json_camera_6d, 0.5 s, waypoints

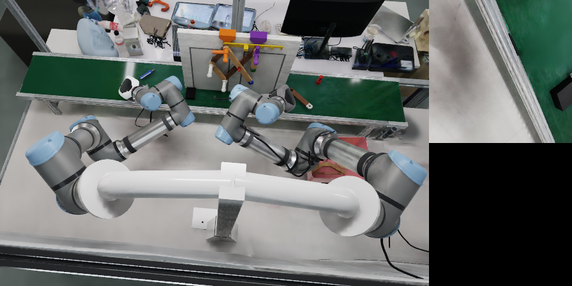R 241 -222 1428, -54 -38 75, 84 -22 50, 50, tips -34 97 205, -32 162 205, -24 122 123, -46 121 109, -64 115 91. L -369 -292 1604, 44 -34 83, -89 -30 34, 34, tips 40 105 197, 36 154 199, 26 121 119, 47 120 105, 66 113 87. Camera 1623, 0 -40 -92
{"right": {"position": [0.241, -0.222, 1.428], "rotation": [0.028, -0.898, -0.440, 0.839, -0.218, 0.498], "gripper": 0.050, "thumb": [-0.034, 0.097, 0.205], "index": [-0.032, 0.162, 0.205], "middle": [-0.024, 0.122, 0.123], "ring": [-0.046, 0.121, 0.109], "little": [-0.064, 0.115, 0.091]}, "left": {"position": [-0.369, -0.292, 1.604], "rotation": [-0.128, 0.891, 0.437, -0.891, -0.297, 0.344], "gripper": 0.034, "thumb": [0.040, 0.105, 0.197], "index": [0.036, 0.154, 0.199], "middle": [0.026, 0.121, 0.119], "ring": [0.047, 0.120, 0.105], "little": [0.066, 0.113, 0.087]}}

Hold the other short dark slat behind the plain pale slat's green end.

{"right": {"position": [0.368, -0.247, 1.529], "rotation": [-0.344, -0.881, -0.324, 0.846, -0.440, 0.300], "gripper": 0.058, "thumb": [-0.034, 0.098, 0.205], "index": [-0.032, 0.162, 0.205], "middle": [-0.024, 0.122, 0.123], "ring": [-0.046, 0.121, 0.109], "little": [-0.064, 0.115, 0.091]}, "left": {"position": [-0.414, -0.296, 1.623], "rotation": [-0.367, 0.835, 0.410, -0.856, -0.476, 0.203], "gripper": 0.037, "thumb": [0.040, 0.106, 0.197], "index": [0.036, 0.153, 0.198], "middle": [0.026, 0.121, 0.119], "ring": [0.047, 0.120, 0.105], "little": [0.066, 0.113, 0.087]}}
